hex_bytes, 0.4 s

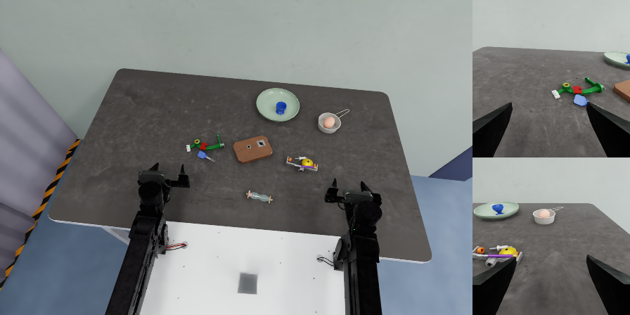R 396 805 385, 14 27 95, 99 -1 -15, 88. L -223 798 441, 9 25 96, 100 -3 -8, 88. Camera 911, 1 86 52, 100 -1 0

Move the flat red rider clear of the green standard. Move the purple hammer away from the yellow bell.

7EF6A78FD6796B39C79297FD8BC97B95465D6754DB
